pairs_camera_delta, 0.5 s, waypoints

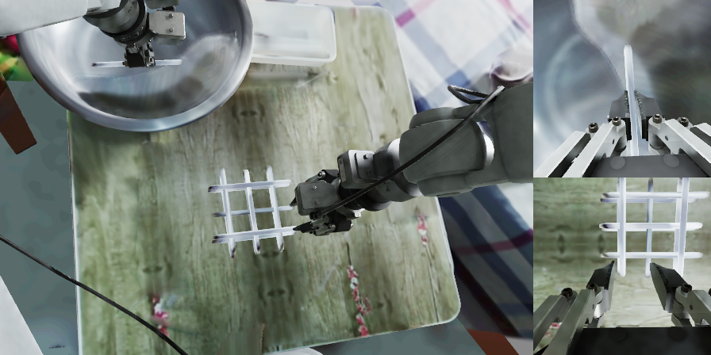R 48 62 813, -49 28 82, -15 -96 24, 40. L -194 -193 839, -2 12 99, 14 98 -12, 7. Camera 848, 25 -28 -93

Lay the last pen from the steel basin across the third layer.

R: position x=+117 y=-32 z=+11 rotation rx=+0.0 ry=+0.4 rz=+0.3 grip=+1 | L: position x=+96 y=+84 z=-47 rotation rx=-3.2 ry=+0.7 rz=-0.5 grip=-7
